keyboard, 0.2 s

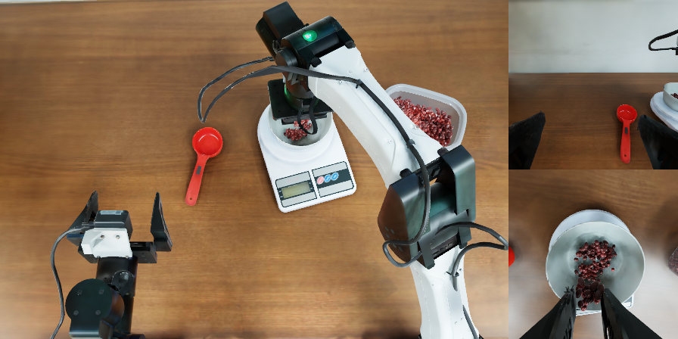R 61 781 384, 0 99 11, 99 -1 14, 21. L -211 724 210, 0 11 99, 100 -1 1, 95. Camera 904, -2 94 34, 100 2 0

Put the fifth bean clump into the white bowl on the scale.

R> a10 f18 w4 k1 x1
